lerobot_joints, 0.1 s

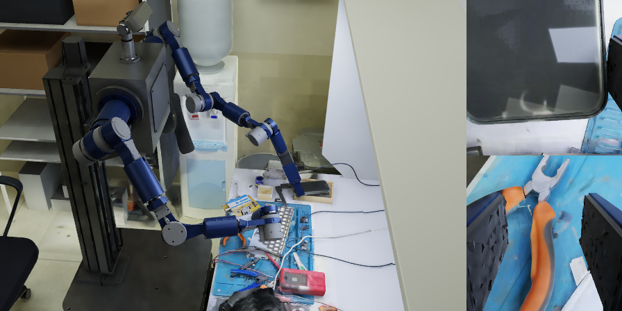R joints -53 64 56 -65 78 97 -100, 386 -194 50, -30 57 -77, 89 46 0, 34. L joints -128 -128 115 -38 30 78 -62, 574 62 48, 37 10 -92, 26 -97 0, 72. Camera 491 -1561 1288, -8 82 -56, 100 10 0
{"right_j1.pos": -52.9, "right_j2.pos": 64.1, "right_j3.pos": 56.1, "right_j4.pos": -65.2, "right_j5.pos": 78.2, "right_j6.pos": 96.7, "right_j7.pos": -100.1, "right_grip.pos": 40, "left_j1.pos": -128.0, "left_j2.pos": -128.5, "left_j3.pos": 115.3, "left_j4.pos": -38.1, "left_j5.pos": 29.6, "left_j6.pos": 78.0, "left_j7.pos": -61.6, "left_grip.pos": 84}

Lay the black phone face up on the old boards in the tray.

{"right_j1.pos": -53.8, "right_j2.pos": 65.1, "right_j3.pos": 56.0, "right_j4.pos": -61.6, "right_j5.pos": 76.9, "right_j6.pos": 94.9, "right_j7.pos": -103.5, "right_grip.pos": 39, "left_j1.pos": -129.4, "left_j2.pos": -128.5, "left_j3.pos": 114.7, "left_j4.pos": -36.1, "left_j5.pos": 29.0, "left_j6.pos": 77.5, "left_j7.pos": -61.8, "left_grip.pos": 100}
